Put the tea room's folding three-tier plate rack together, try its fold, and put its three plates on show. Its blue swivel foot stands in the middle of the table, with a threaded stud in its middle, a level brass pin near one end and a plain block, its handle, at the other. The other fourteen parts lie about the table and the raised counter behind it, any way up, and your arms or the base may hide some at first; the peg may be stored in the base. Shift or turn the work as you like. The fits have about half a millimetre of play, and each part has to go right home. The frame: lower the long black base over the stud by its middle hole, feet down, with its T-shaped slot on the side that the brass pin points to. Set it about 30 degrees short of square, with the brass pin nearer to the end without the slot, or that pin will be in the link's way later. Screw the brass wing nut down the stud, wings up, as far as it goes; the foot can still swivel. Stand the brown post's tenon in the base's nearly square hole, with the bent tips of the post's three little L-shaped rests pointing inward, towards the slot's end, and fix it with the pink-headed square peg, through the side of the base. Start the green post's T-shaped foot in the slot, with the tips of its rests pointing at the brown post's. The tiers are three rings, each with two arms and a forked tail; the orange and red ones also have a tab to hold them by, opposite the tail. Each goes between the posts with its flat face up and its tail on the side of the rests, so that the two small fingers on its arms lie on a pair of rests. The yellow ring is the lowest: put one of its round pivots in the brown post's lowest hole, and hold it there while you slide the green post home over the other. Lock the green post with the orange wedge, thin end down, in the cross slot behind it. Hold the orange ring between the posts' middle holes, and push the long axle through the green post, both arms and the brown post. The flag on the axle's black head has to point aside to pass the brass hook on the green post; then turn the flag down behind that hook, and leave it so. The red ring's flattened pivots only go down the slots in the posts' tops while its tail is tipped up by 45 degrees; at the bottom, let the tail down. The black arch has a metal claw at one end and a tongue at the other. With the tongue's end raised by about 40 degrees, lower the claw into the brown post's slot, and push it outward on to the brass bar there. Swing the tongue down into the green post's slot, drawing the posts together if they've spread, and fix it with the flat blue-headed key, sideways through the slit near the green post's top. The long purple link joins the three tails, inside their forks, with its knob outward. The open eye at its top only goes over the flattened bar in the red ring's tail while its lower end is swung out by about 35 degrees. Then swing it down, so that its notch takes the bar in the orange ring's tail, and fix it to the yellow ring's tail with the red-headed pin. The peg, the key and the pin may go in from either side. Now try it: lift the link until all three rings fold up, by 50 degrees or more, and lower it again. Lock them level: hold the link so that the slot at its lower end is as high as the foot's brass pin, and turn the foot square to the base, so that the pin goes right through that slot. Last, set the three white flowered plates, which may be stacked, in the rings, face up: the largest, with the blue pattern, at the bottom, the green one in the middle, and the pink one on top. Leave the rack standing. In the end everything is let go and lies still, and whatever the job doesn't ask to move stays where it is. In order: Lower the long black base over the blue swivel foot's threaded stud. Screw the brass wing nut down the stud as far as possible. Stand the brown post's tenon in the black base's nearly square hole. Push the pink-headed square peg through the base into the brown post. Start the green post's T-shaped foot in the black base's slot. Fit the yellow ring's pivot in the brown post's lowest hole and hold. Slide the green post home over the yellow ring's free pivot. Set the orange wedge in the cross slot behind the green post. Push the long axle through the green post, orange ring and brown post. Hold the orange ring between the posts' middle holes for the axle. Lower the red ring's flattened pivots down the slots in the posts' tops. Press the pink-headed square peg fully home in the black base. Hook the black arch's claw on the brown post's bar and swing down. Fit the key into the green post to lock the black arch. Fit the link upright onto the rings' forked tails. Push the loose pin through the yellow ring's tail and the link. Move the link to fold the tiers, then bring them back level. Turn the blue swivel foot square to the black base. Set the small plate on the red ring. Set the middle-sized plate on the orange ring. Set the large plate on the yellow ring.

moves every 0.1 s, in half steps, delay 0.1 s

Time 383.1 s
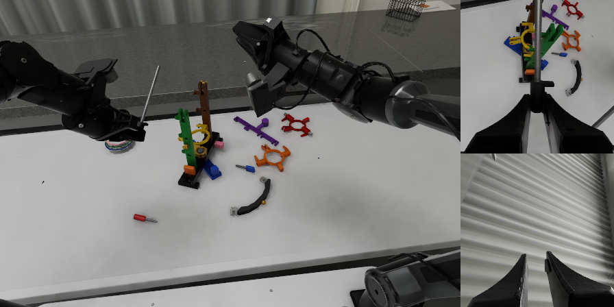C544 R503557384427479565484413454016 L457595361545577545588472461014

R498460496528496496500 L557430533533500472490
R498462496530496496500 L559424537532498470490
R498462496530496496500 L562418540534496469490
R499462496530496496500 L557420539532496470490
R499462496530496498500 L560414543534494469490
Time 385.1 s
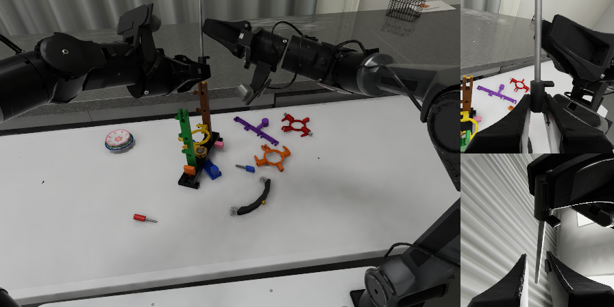C544 R490555382409474533484448416016 L489570373567533566574462444014

R516460502504508512500 L495466521509490491490
R516460502504510512500 L493468521509490491490
R516460502504510512500 L493468521509490491490
R516464502504508512500 L493468521509490491490
R514470500501508510500 L492474519507490493490
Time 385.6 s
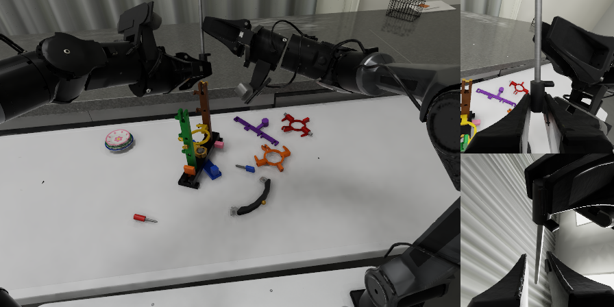C544 R490553382410472534484448416016 L490568374567531568574461445014

R510482501501506506500 L494482513505494495490
R506494501 L497492506
hold
R500506502
R500506500
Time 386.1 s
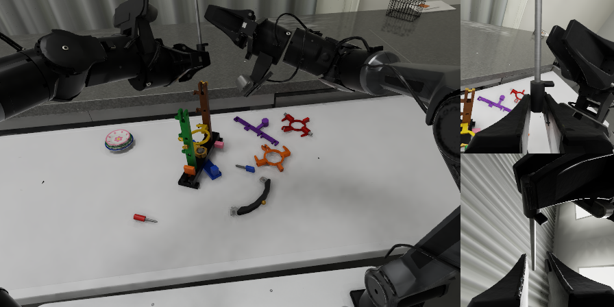C544 R492549382412468536484449416016 L489566376565527571574461446014

R500504500
hold
hold
hold
R487496506
R475492509
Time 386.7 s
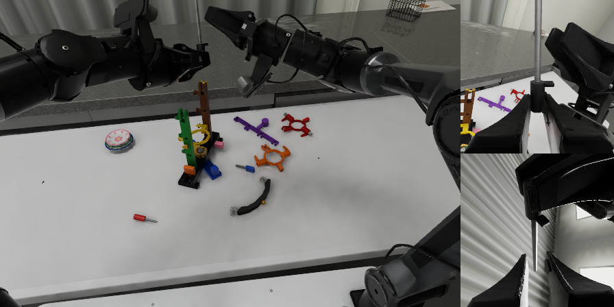C544 R492550382412469536483448416016 L489566376565527571574461446014

R469488512
R472488518500502500500
R478494517
R480496517
R482494514
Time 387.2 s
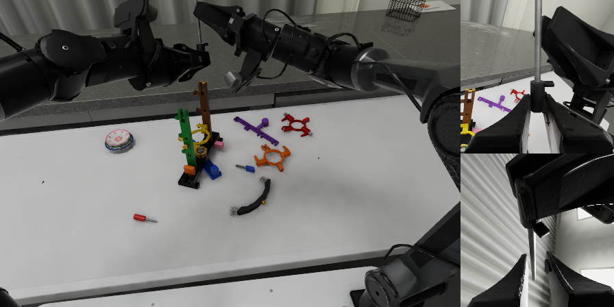C544 R487548384412469537483448416016 L489566376565527571574461446014

R482492514
R481492512
R483494510
R489496507
R493496505
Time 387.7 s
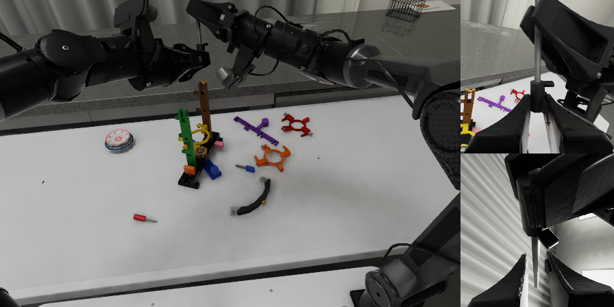C544 R484548385412470538482448416016 L489566376565527571574461446014

R495496505
R495496505
R497496504
R496498502
hold
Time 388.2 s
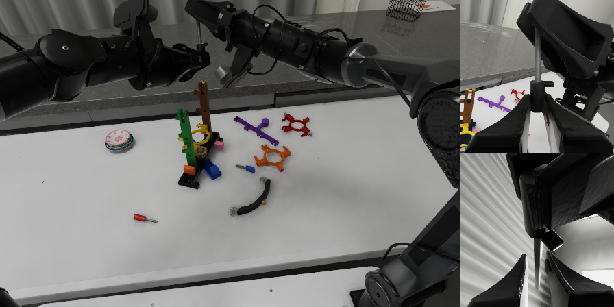C544 R484547386412470537482448416016 L489566376565527571574461446014

hold
R500498500500500498485
R500500500500500498485
hold
hold
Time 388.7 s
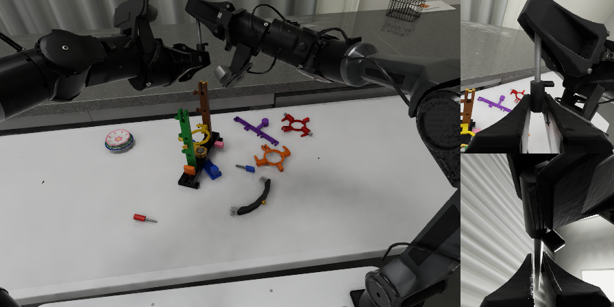C544 R483547386412470537482449416005 L489566376565527571574461446014

hold
hold
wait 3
L500500500500500502514
L500500500500500502512
L500500500500500500509
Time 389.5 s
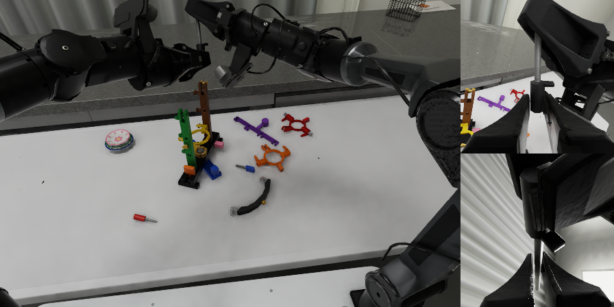C544 R483547386412470537482448416005 L489566376565527571575461446020

hold
hold
hold
hold
hold
L489494489
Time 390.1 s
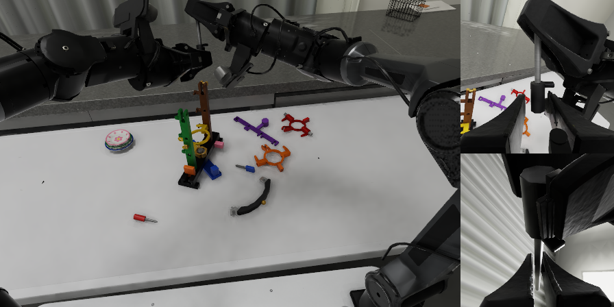C544 R483547386412471537482448416005 L489566376565527571575461446025

L479490480
L466484458502500498500
L458482441
R491490491495500511496 L466478428505498489500
R481482480488500520496 L476476422507498479500
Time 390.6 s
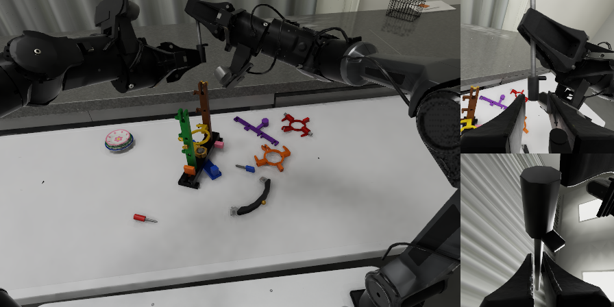C544 R483547386412470537483448417005 L483561367566524571574459446025

R477480477487498524496 L483478430509496477500
R479480475483500524496 L475480433509492473500
R480480472481500527496 L467484434506490469500
R484482474483500522496 L468492444504490471500
R486486474483500522496 L459506451500490472500
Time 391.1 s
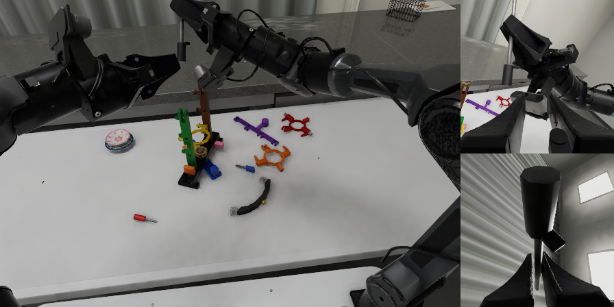C544 R478544382418461542491437423005 L479555352567507574567450444025

R484490470481500523496 L450518454498488470500
R486494472482500518496 L455524463497488476500
R486500470478500519496 L451532478497486474500
R488502467478500519496 L450538490497486476500
R490500469484500516496 L463536497498490482500
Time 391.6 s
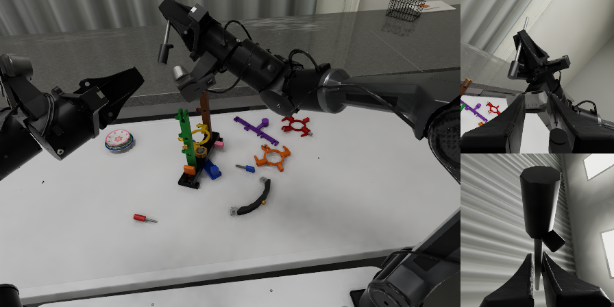C544 R474545378425458551499424436005 L467556343560492580557435450025

R490506467482498514496 L489530509499494492500
R489508465482498514496 L503526522
R489506465485498512496 L510528527499496506500
R492504467489498509496 L513528523497498508500
R494500471495496507496 L516528516497500510500
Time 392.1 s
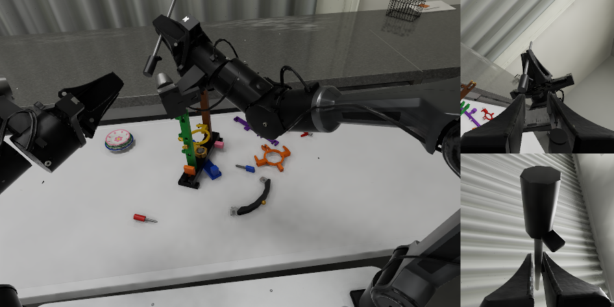C544 R472550374431463562505412453005 L462556343555485582550427453025

R494500471497496504496 L516528514498502512500
R494498471499496504496 L516528514500500512500
R492496471501496504496 L514528512500500512500
R492494471501494504496 L514526512500500512500
R494492472502494504496 L509516511501500508500
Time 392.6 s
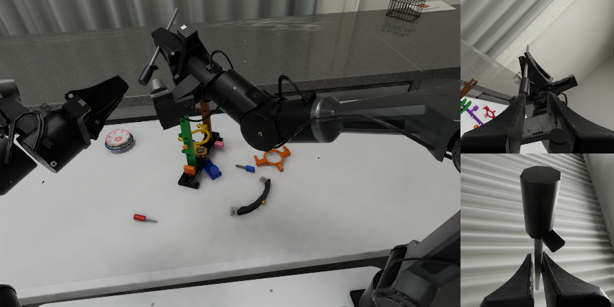C544 R471553373432468566507408461005 L463559344556487582552428454025

R495488474508494503496 L505506505
R495482476512496502496
R495480478514494500496 L496500502
R497478478514494502496 L496496502
R497478478514494502496 L496496502
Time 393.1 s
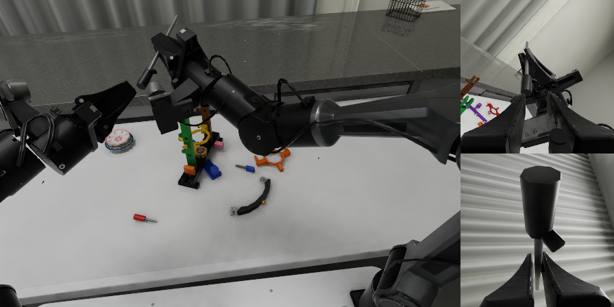C544 R471555372432470567507407465005 L465561344557489582554430453025

R497478478514494502496 L498496502
R498478482512494502496
R498482486508496501496
R499490492
R499496496
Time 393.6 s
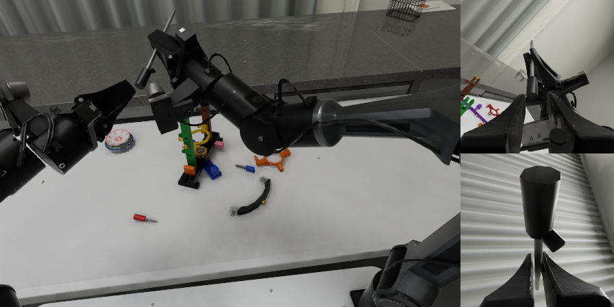C544 R471552370431466564508409460005 L464560344556488582554430453025

hold
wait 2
L507498511
L513498521
L515494524
L512490519501502496500
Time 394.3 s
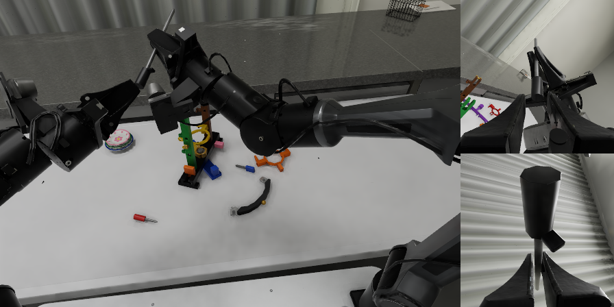C544 R470552369431466564509409460005 L466562347556490582555430454025

L510488515
L508486513
L508484513
L508484513503500494500
L506482513503500494500
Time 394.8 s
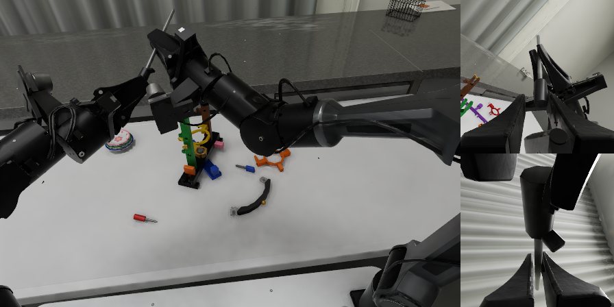C544 R470552369431466564508409460005 L468562350557491582554429454025

L503482510503500494500
L499482504503500496500
L498484500503500496500
L496486499
L496488499
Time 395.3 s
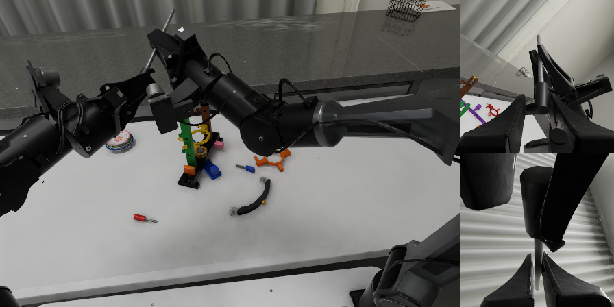C544 R470552369431466564508409460005 L470562352557491581554429454025

L496488499
L496490501
L496490501
L498492500
L500494498
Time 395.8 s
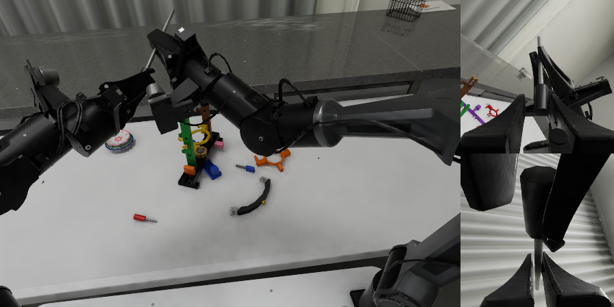C544 R470552369431466564508409460005 L469562353557490582553429455025

L500496498
hold
hold
L500498498500500500475
L500498498500500500475
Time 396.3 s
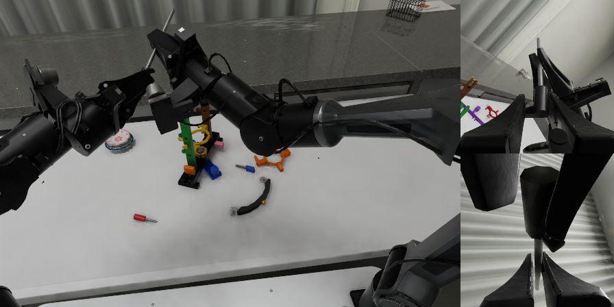C544 R470552369431466564508409460005 L469561353557490582553429454020

L498502500500498500486
L498502500500498500486
L498502500500498500486
hold
hold
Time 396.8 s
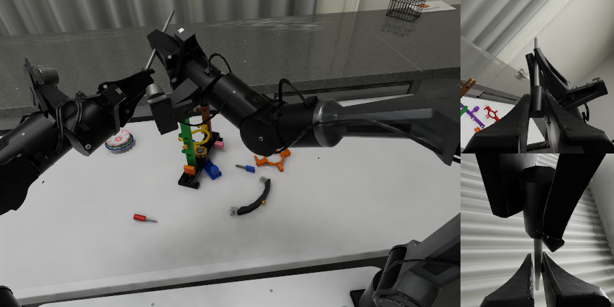C544 R470552369431466564508409460005 L470561352557490582553429454015

hold
hold
R500498500502500502514
R500498500500500502512
R500498502500500502508
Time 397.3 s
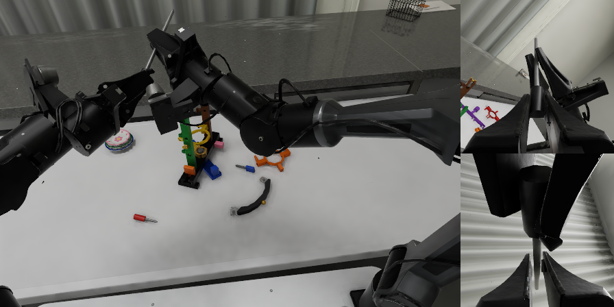C544 R470551369431465563509409460016 L469561353556490582554429454015

R498504502
R498504502
R498504502
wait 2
R509508491
R520514481
R537528471496500501500
R550536467490502503500
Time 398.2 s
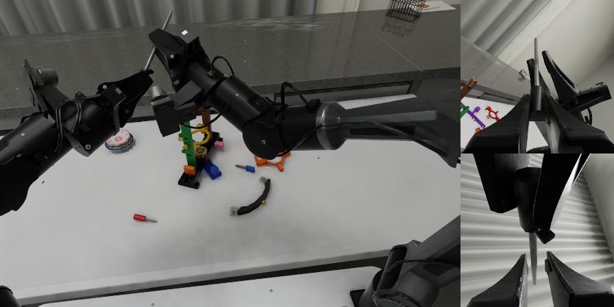C544 R473553367431465563509409460016 L469561353556490582553429455015

R548546484477502511500
R542552501466504517500
R538558513458506520500
R537562517456506522500
R537564519456508522500
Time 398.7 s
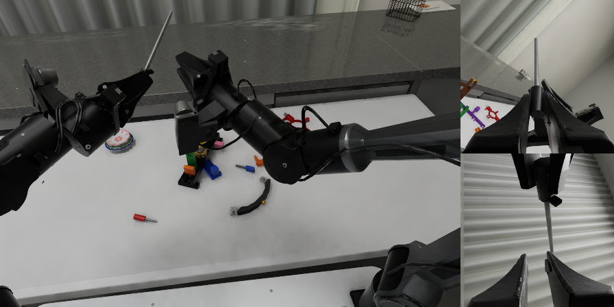C544 R481562366436472572517404477016 L469561353556490582553428455015

R537564517456508522500
R538566515458508522500
R540568515459508524500
R540570515459510524500
R540570515459510524500
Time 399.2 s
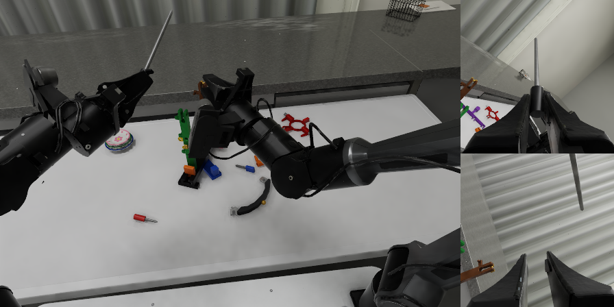C544 R491575371448487584534406506016 L469561353556490582553428455015

R538572515461510523500
R536574515461508523500
R534574516461506523500
R533578518459506524500
R531582520456504522500
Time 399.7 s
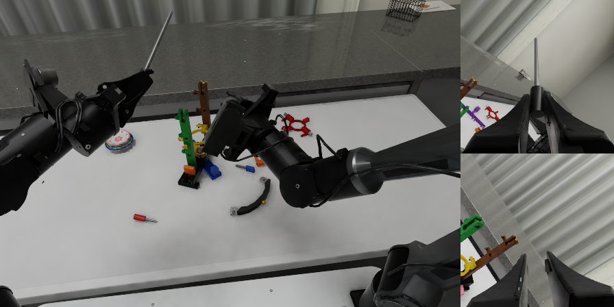C544 R499584373456498590552418524016 L469561353556490582553429455015

R527588519456502522500
R525590519454500520500
R520590518456498520500
R520590516454498518500
R522590513454498518500
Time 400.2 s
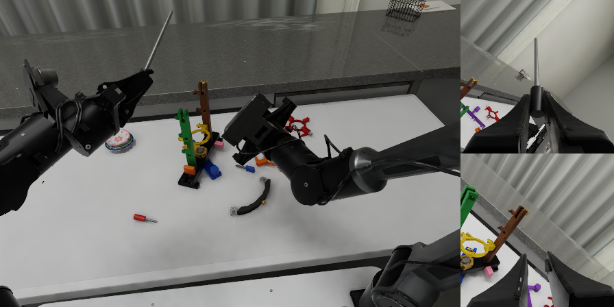C544 R506596378459514590569440541016 L469561353556490582553429455015

R528592513452500516500
R530594512451500514500
R536596510451504512500
R541598507449506513500
R549598504449512513500
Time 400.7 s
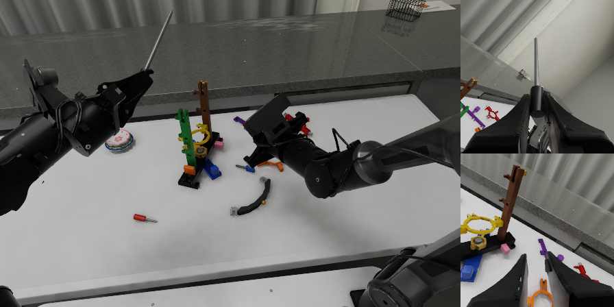C544 R513609382459533585578466552016 L469561353556490582553429455015

R555600501449514511500
R558598495451516508500
R555592491456516506500
R545580488462514505500
R539572487470512502500
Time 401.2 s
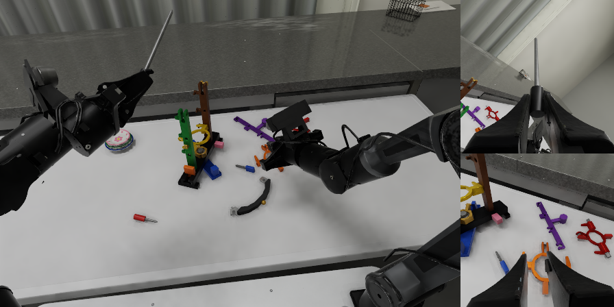C544 R523623384463551578587488549016 L469561353556490582553429455015

R532566486474510501500
R528562486478510499500
R524556485480508499500
R523550487484506498500
R521544487484506498500
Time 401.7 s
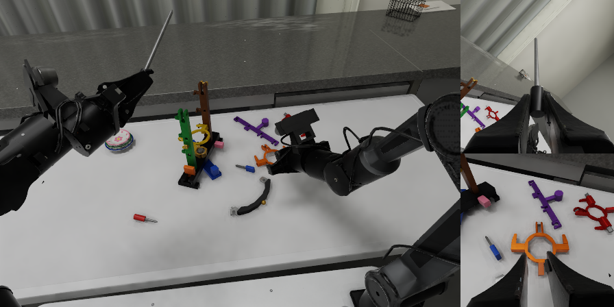C544 R528630383467559574590496544016 L469561353556490582553429455015

R519542488486504498500
R518540486486504498500
R518542486486504498500
R516538486488504498500
R512532486490502497500
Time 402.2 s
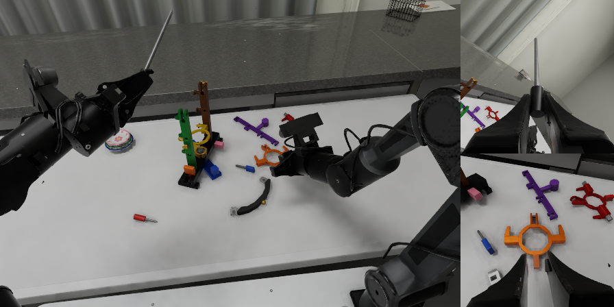C544 R530634383468562572591499541016 L469561353556490582553429455015

R510528487490502497500
R508526487490502497500
R508526487492502497500
R508526487492500497500
R508522487492500497500
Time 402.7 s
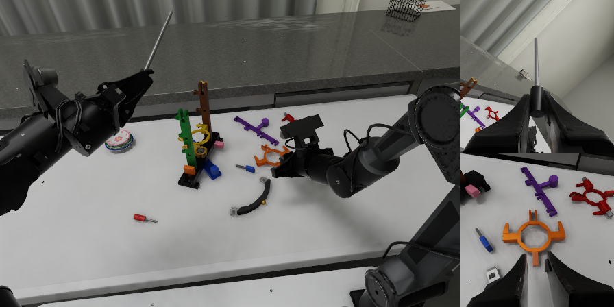C544 R531636382469563571591500540016 L469561353556490582553429455015

R505512493
R501506496
R501506496
R502504498
hold
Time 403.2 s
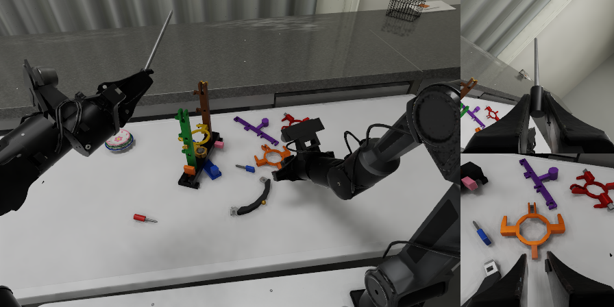C544 R531637382469565570591500540016 L469561353556490582553429455015

hold
hold
hold
hold
R495512511
R492520517
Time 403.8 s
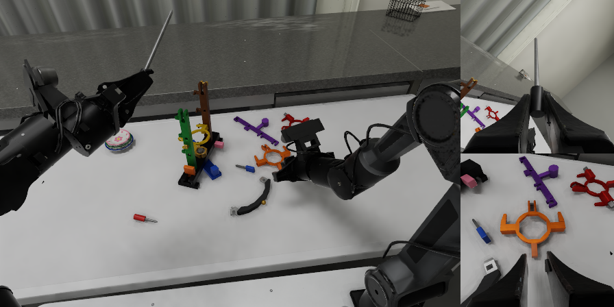C544 R531638381469566569591500541016 L469561353556490582553429455015

R489520524
R486510530506502501500
R486502530508502501500
R487498526508500501500
R487496524508500501500
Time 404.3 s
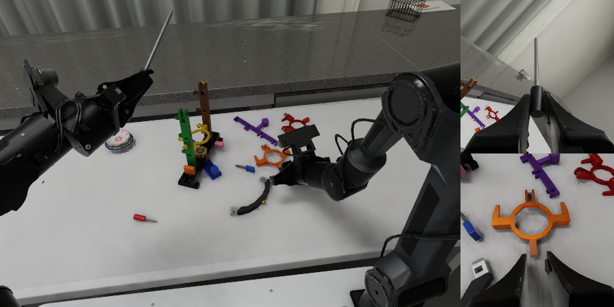C544 R531644383471568567592501539016 L469561353556490582553429455015

R487496522508500501500
R487496524508500501500
R487494522508500501500
R488490518508498501500
R490486513506498501500
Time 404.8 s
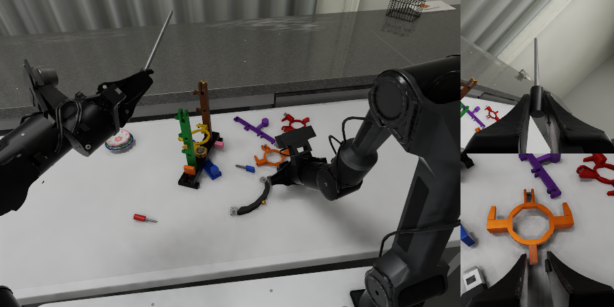C544 R530646386471567568592500539016 L469561353556490582553429455015

R491486511506498501500
R491488511506498501500
R493488509506498501500
R493488509
R493490507
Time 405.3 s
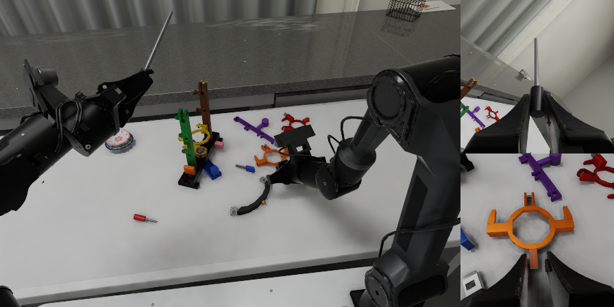C544 R529646387471567569592500539016 L469561353556490582553429455015

R495492505
R498494502
hold
hold
R500498500500500500484
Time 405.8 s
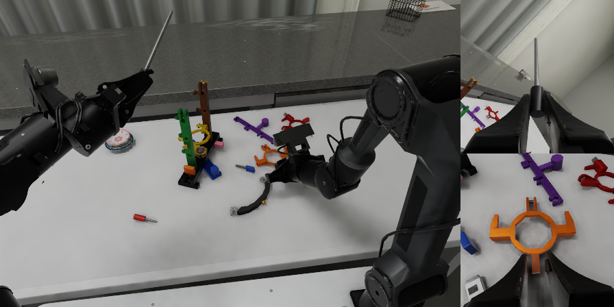C544 R529645387470566569592500539016 L469561353556490582553429455015

R500498500500502500484
R500498500500502500494
R500498500500500500494
R502498500500500500494
hold
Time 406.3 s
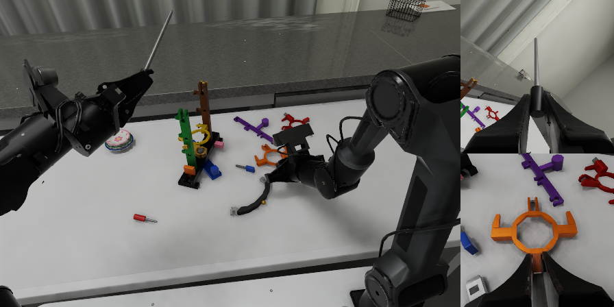C544 R529645387471566570592500539007 L469561353556489582553429455015

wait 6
R498480500
R494456501500498502494
R499434506499498496494
R504422512501498490494
R505448509499500490494
R508468515499496480494
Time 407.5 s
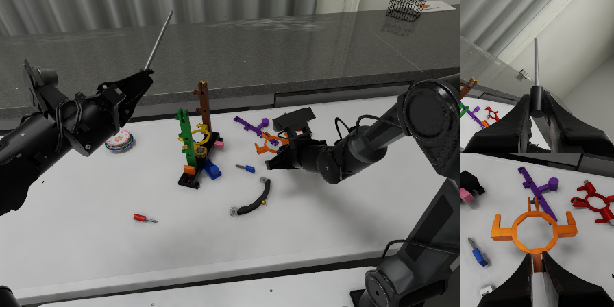C544 R529632389472566570591496540007 L469561353556489582553429455015

R509478525498490468494
R499474526497482462494
R489472524495476462494
R476478513492472471494 L510530501499500510490
R471482506491472479494 L520558499497500521490
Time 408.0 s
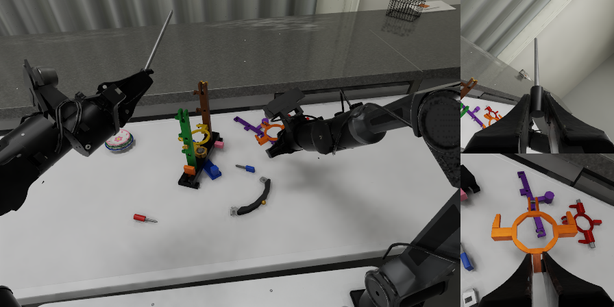C544 R528627394479572566582476553007 L469561352556490582554430454015

R468484502492474485494 L526580499496498529490
R463484497493472491494 L522594497494498533490
R457484494491468495494 L516596496494496535490
R453486492492468497494 L513592494494496535490
R450484490490470501494 L509592489494496535490
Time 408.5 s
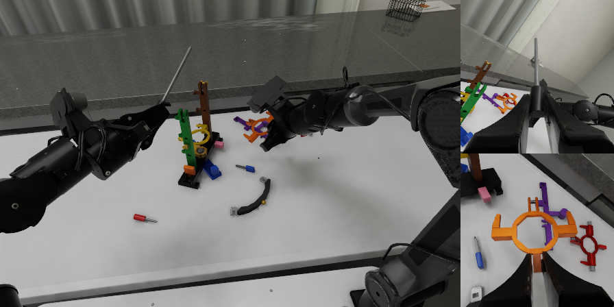C544 R522622394472575560568472567007 L473576351557502582566439456015

R450488486488468502494 L502596486493496537490
R452492484486470504494 L500590484495498537490
R451494480485470508494 L495592480493498537490
R449494476483468512494 L491594475493498539490
R451494476483470512494 L488590473493498537490
